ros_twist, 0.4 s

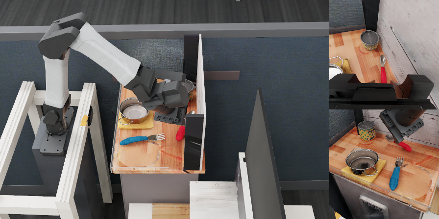R 386 2 52, 43 53 -73, 88 -41 23, 48. Camera 391 -950 1093, -3 70 -72, 100 4 -1

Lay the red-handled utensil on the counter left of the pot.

twist: {linear: {x: 0.011, y: 0.003, z: -0.026}, angular: {x: 0.02, y: -0.02, z: 0.01}}
gripper: {position: 0.048}
